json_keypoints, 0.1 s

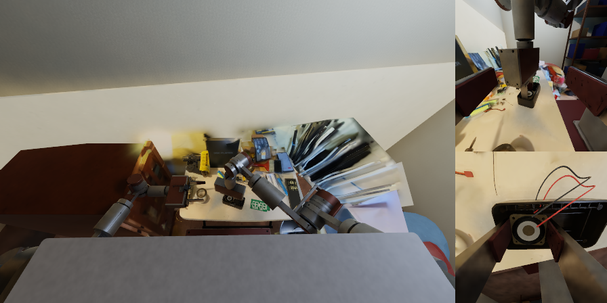R 387 -11 38, -1 0 -100, -37 -93 0, 41. L 372 127 166, -1 -100 0, -100 1 0, 83. Base. Camera 61 3 890, 61 -1 -79, -1 -100 0
{"right": {"points": [387.7, -11.1, 157.5, 397.9, 17.6, 37.5, 375.7, -39.0, 37.5]}, "left": {"points": [372.8, 247.3, 166.6, 320.4, 127.6, 166.4, 423.4, 126.9, 166.1]}, "base": [0.0, 0.0, 0.000]}

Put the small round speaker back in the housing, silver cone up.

{"right": {"points": [389.7, -10.9, 154.0, 399.3, 14.8, 34.1, 379.6, -35.5, 33.9]}, "left": {"points": [372.8, 247.3, 166.7, 320.1, 127.7, 166.4, 423.8, 126.9, 166.1]}, "base": [0.0, 0.0, 0.001]}
